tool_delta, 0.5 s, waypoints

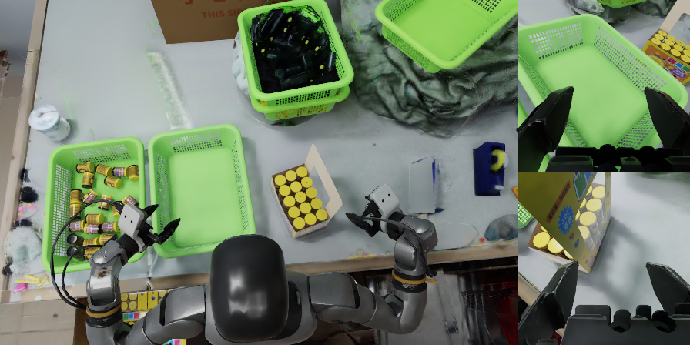R 236 860 241, -51 68 52, 77 9 64, 66. L -231 833 217, 54 45 71, 83 -17 -52, 66. Camera 1009, -1 93 36, 100 1 0

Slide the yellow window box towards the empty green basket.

R478465497519494486461 L501530620466502514461
